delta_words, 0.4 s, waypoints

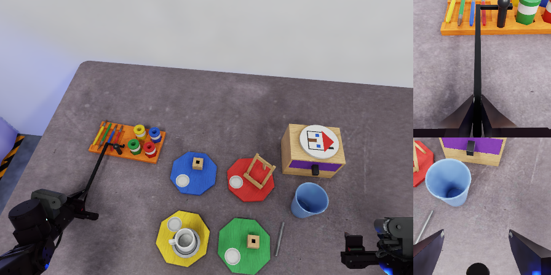R 324 583 103, -1 82 58, 100 0 2, 69. L -362 741 251, 17 56 81, 98 1 -20, 8. Camera 782, -1 86 51, 100 1 0

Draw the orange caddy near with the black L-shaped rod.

R down 1 near 1 tipaway 0 open 1 L left 10 near 50 tipnear 1 close 8
